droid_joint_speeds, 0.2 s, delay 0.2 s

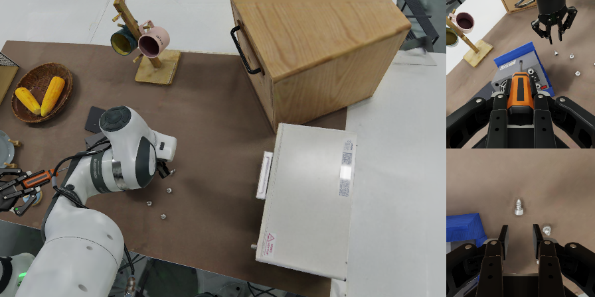R joints 10 -4 11 -134 8 130 60, 449 -171 89, -3 8 -100, -68 -73 -4, 31. L joints -19 -41 -14 -145 138 200 -120, 325 66 279, 69 -50 -52, -71 -61 -36, 25. Camera 254 -572 924, 31 24 -92, 20 -96 -18

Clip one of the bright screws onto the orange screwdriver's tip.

[0.01, 0.05, 0.02, -0.04, -0.10, 0.10, 0.09, 0.65, 0.00, 0.00, 0.00, 0.00, 0.00, 0.01, 0.00, 1.00]
